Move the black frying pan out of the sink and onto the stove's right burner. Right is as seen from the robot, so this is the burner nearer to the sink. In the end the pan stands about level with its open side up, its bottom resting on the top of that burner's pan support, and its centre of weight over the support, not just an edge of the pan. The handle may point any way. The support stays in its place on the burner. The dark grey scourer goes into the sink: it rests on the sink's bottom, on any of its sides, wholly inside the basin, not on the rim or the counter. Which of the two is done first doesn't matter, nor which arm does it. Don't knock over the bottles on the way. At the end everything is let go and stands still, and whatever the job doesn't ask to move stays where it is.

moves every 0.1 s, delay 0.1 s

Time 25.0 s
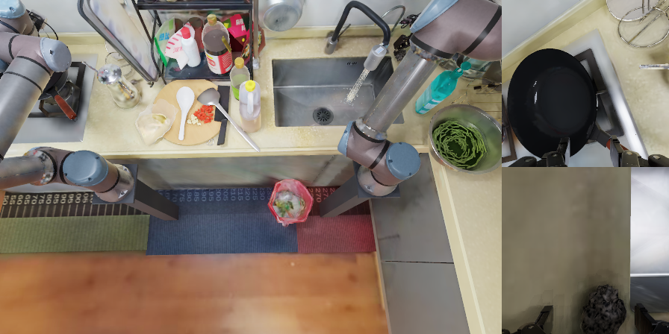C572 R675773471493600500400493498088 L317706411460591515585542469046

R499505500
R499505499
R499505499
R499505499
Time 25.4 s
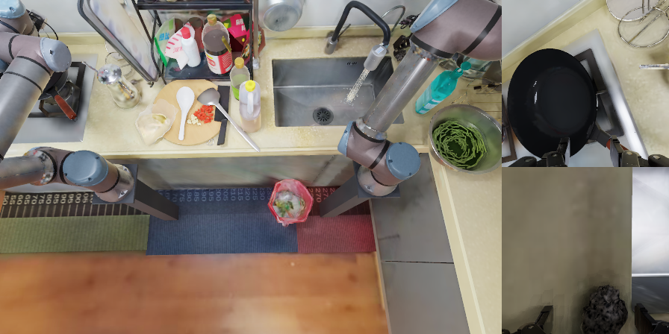C572 R675774471493600500400493498088 L317706411460591515585542469046

R499505499
R499504499
R499503499
R499502499
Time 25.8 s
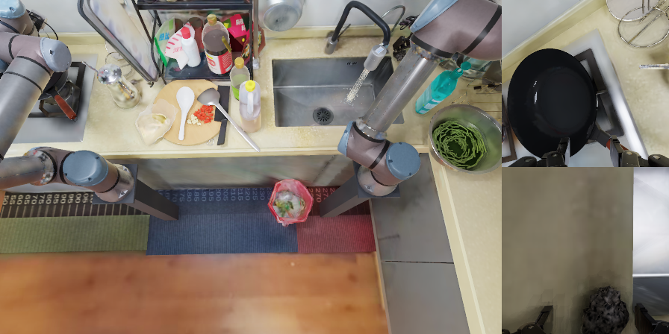C572 R675775471493600500400493498088 L317706411460591515585542469046

R499502500
hold
hold
hold
hold
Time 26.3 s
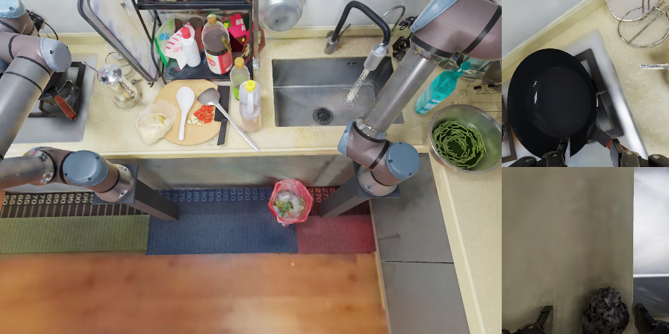C572 R675776471493600500400493498088 L317706411460591515585542469046

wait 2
R500499500500500500475
R500499500500500500475
R500499500500500500462
R500499500500500500462
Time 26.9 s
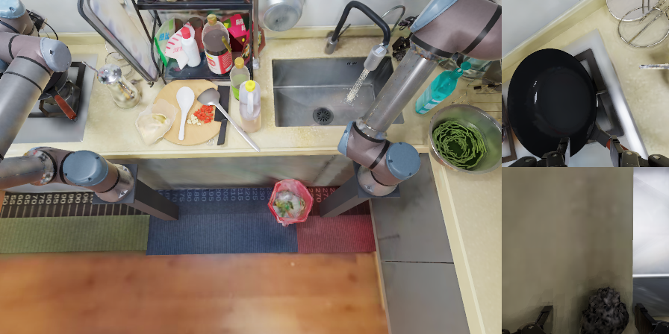C572 R675776471493600500400493498088 L317706411460591515585542469046

R500499500500500500473
R501499500500500500487
R500499499500500500488
R501496499500500500493
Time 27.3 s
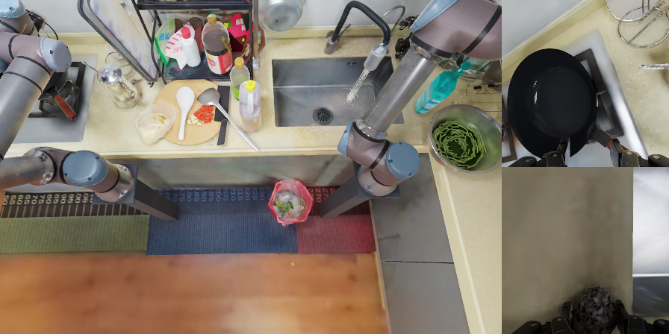C572 R675776471493600500400493498050 L317706411460591515585542469046

R501495499500500500460
R501495500500500500460
R501495500500500500460
R502496500500500500460
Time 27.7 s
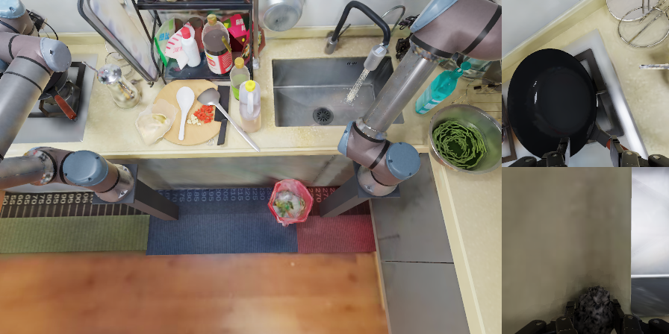C572 R675775471493600499400493498043 L317706411460591515585542469046

R502497501500500500460
R502498500501500500460
R502498500
R501499500
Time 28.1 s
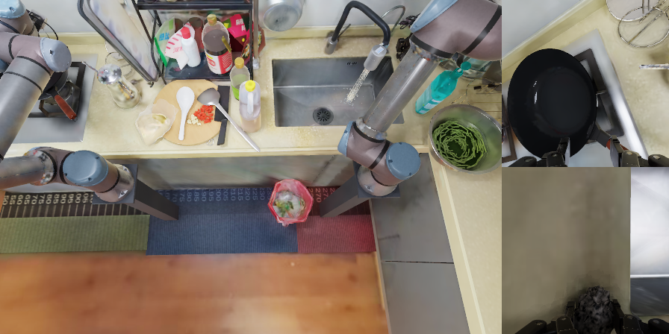C572 R675775471493600499400493498042 L317706411460591515585542469046

hold
hold
hold
hold
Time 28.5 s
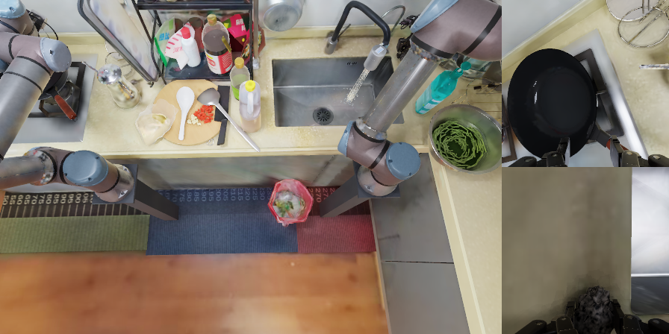C572 R675774471493600500400493498042 L317706411460591515585542469046

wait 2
R501494498
R503488496
R504477494500501501490
R505468492500501502490
R506463485500503505490
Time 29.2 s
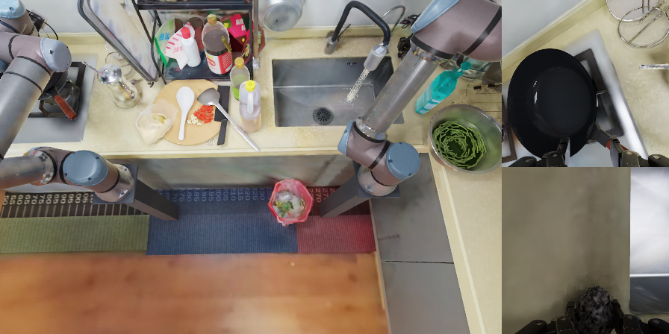C572 R675773470493600500400493498042 L317706411460591515585542469046

R506459479501504507490
R497457466501506507490
R488454454501507507490
R469459442500509505490
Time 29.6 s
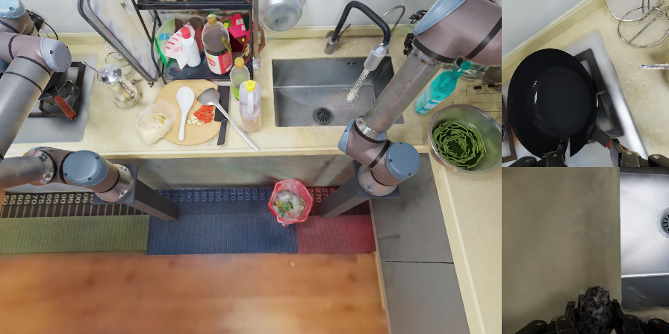C572 R677764467489599501401489500042 L317706411460591515585542469046

R454463433500510503490
R443480430500511501490
R436495430501511500490
R435520431502510500490
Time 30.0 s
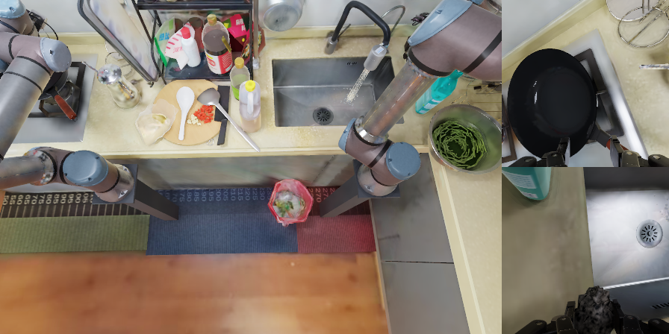C572 R669754453485599502401485508042 L317706411460591515585542469046

R435539433502509501490
R440559437501508503490
R444573440499507504490
R449584444497506505490
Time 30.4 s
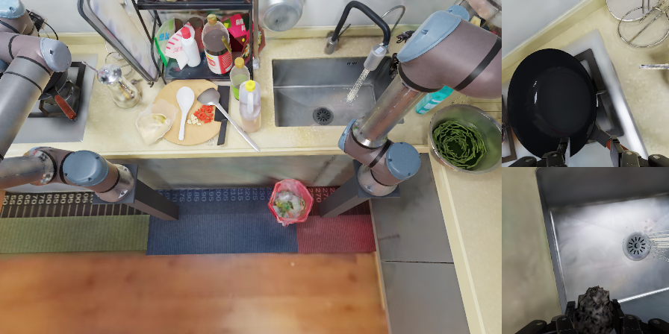C572 R652761435485599505403484516042 L317706411460591515585542469046

R451590447495504505490
R453594450493502503490
R454596453491501502490
R456598459489499498490
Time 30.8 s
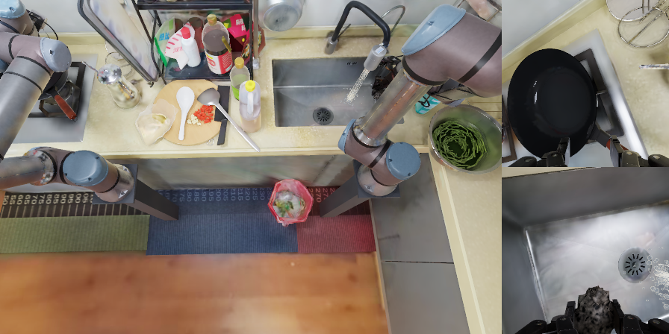C572 R641779424482598503404481521042 L317706411460591515585542469046

R457600464487497495490
R461596472487496492490
R464590479487495491490
R471574485489496492490
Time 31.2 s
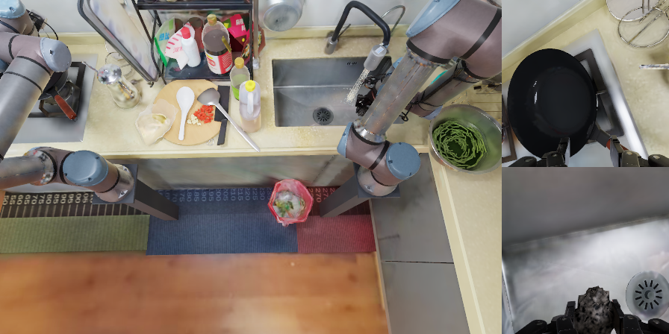C572 R630806414484598492403486521042 L317706411460591515585542469046

R478560491492496493490
R486546494494498495490
R491537496496498496490
R495530498498499498490
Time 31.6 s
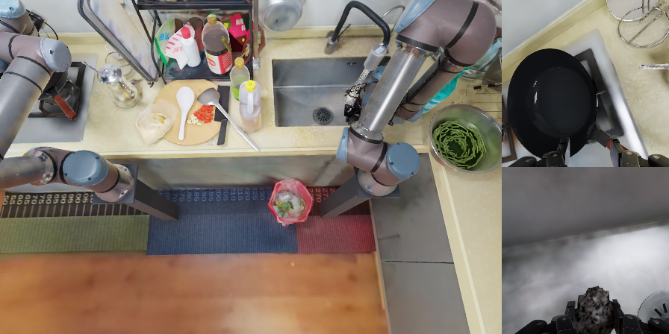C572 R624821411490598485402493519042 L317706411460591515585542469046

R497527499
R499519499
R499513499
R500508499
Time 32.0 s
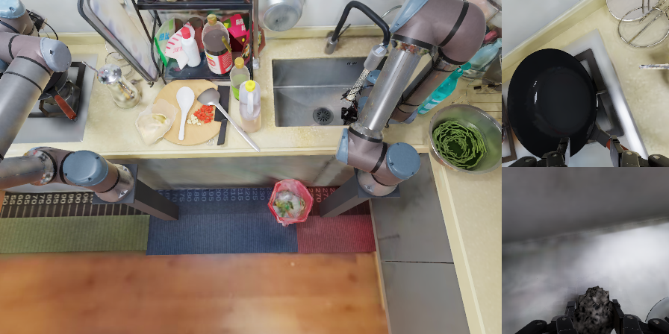C572 R623827411492598483402495518042 L317706411460591515585542469046

R500504500
R500503500
hold
hold
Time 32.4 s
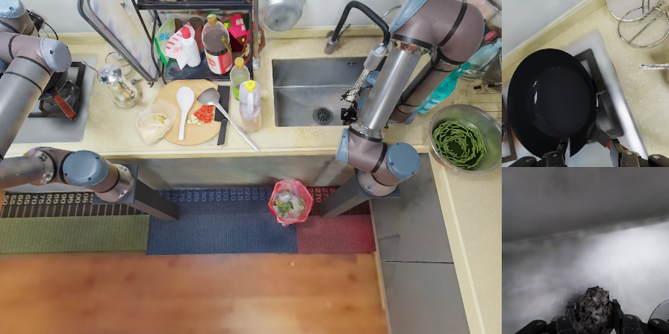C572 R623829411492598483402495518042 L317706411460591515585542469046

hold
hold
hold
hold
R500499500500500500537
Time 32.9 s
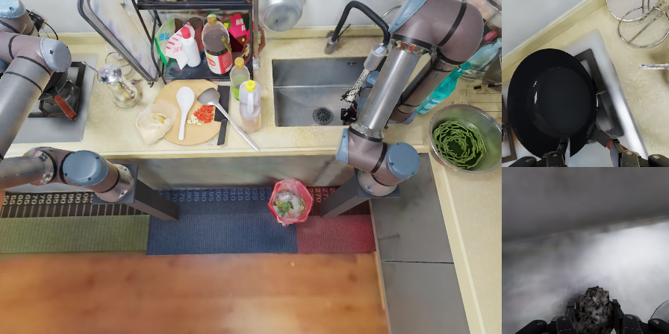C572 R623829411492598483402495518042 L317706411460591515585542469046

R500499500500500500537
R500499500500500500537
R500499500500500500537
R500491501500500500534
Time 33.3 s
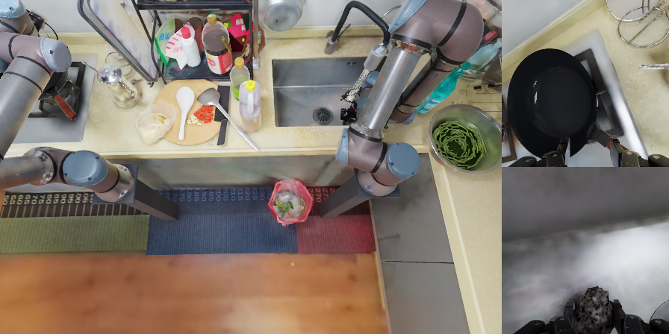C572 R623829411492598483402495518053 L317706411460591515585542469046

R500483502500500499517
R502469501500501501500
R504457500501502503500
R510439496503506509500
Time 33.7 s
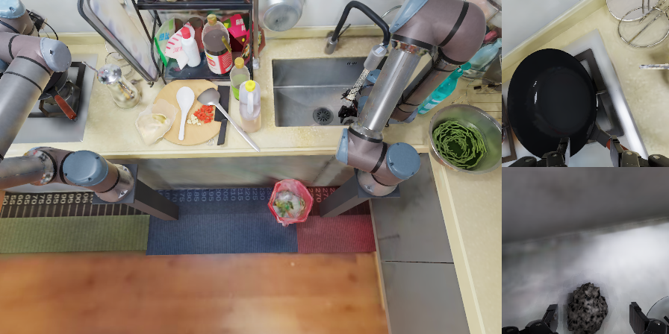C572 R623825411492598483402495518079 L317706411460591515585542469046

R516424493505509514500
R521413494504512516500
R524406497503514516500
R525402503501514515500
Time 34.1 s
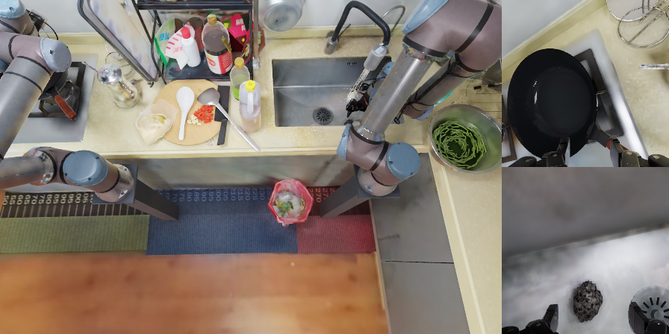C572 R626809410482597487404485524078 L317706411460591515585542469046

R526401508499514513500
R524403511497513511500
R523406513496511509500
R518421511497509507500
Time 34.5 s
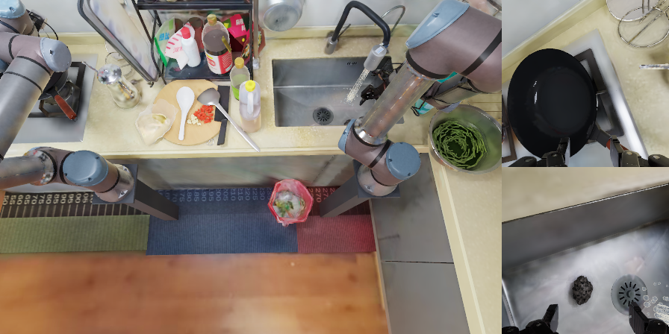C572 R632788411471595489409476534078 L317706411460591515585542469046

R514434509497507505500
R509455506498504503500
R505472504499503502500
R503485502
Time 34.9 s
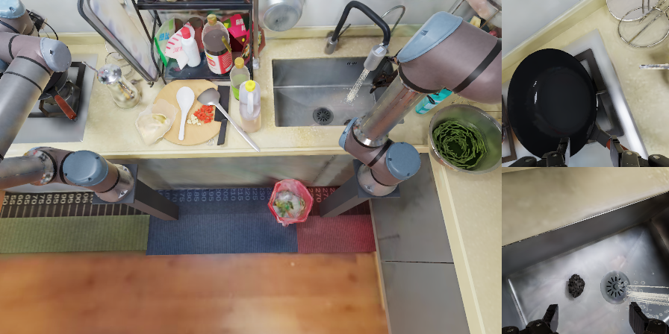C572 R636770414465593489413472541078 L317706411460591515585542469046

R502493501
R501497501
hold
hold
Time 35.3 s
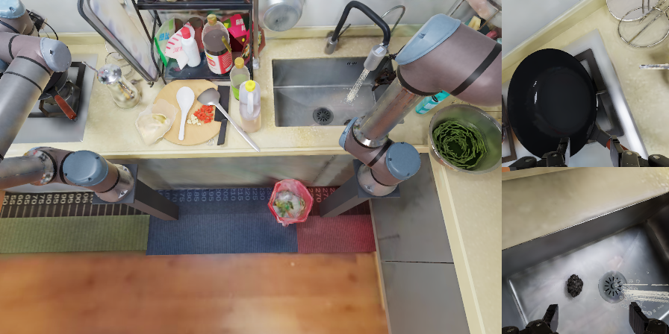C572 R636766414464592489414471542078 L317706411460591515585542469046

hold
hold
hold
hold
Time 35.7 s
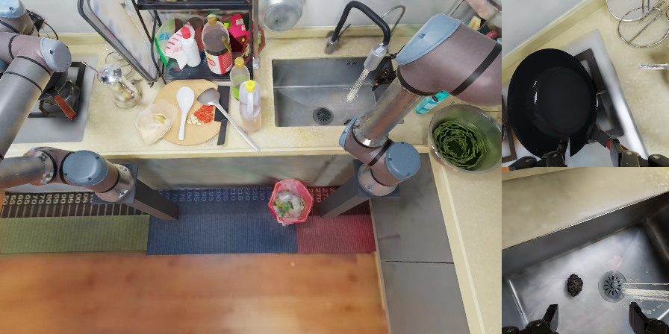C572 R637766414463592489414471542078 L317706411460591515585542469046

hold
hold
hold
hold
